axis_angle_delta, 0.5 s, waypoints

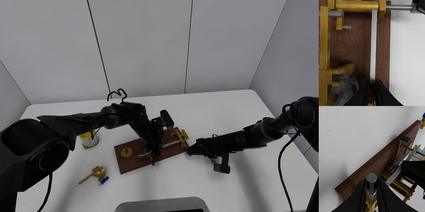R 328 -147 56, 23 77 -60, -18 63 75, 10. L 357 -28 57, 9 -33 -94, -96 -29 1, 7. Camera -36 -13 635, 73 -4 -69, -7 -100 -1

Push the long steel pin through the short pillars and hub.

right position: 1.5 0.3 0.0; rotation: -0.78 -0.59 -0.19 0.3; gripper: 0.0
left position: 0.0 0.0 0.0; rotation: 0.52 0.71 -0.48 0.1; gripper: 0.0
